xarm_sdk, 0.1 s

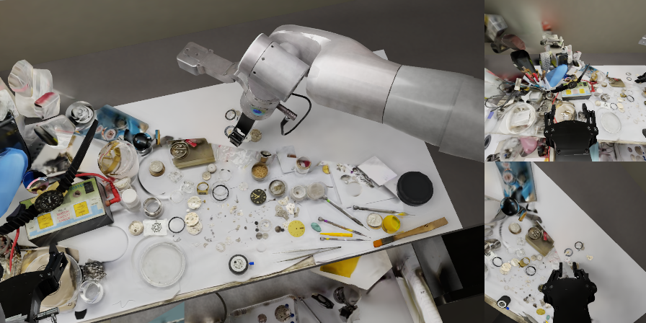R 564 -80 38, 18 10 -98, 49 -87 0, 27. L 460 311 159, 81 -10 -58, -14 -99 -3, 70. Camera 194 105 847, 36 -18 -92, -45 -90 0
right.set_servo_cartesian([563.7, -80.4, 37.9, 179.9, -12.1, 29.4])
right.set_gripper_position(324)
left.set_servo_cartesian([459.9, 311.4, 159.5, -177.5, -54.3, -9.9])
left.set_gripper_position(850)

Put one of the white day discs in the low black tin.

right.set_servo_cartesian([563.6, -79.8, 37.8, 180.0, -12.1, 29.4])
right.set_gripper_position(313)
left.set_servo_cartesian([459.9, 311.5, 159.5, -177.4, -54.3, -9.9])
